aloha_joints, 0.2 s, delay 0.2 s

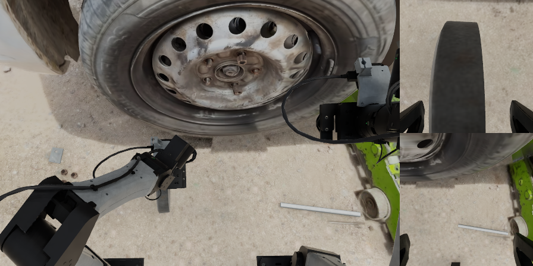R joints -13 76 98 -85 -6 -12, 270 -291 466, 45 0 -89, 1 -100 0, 98. L joints -38 97 46 -29 -14 -38, 258 102 154, 28 9 -96, 3 -100 -8, 78. Camera 20 -16 981, 41 1 -91, -1 -100 -2
[-0.655, 1.696, 0.801, -0.500, -0.242, -0.658, 0.80, -0.220, 1.334, 1.709, -1.484, -0.104, -0.208, 1.00]

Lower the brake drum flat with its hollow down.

[-0.639, 1.671, 0.766, -0.450, -0.245, -0.612, 0.44, -0.220, 1.334, 1.709, -1.484, -0.104, -0.208, 1.00]
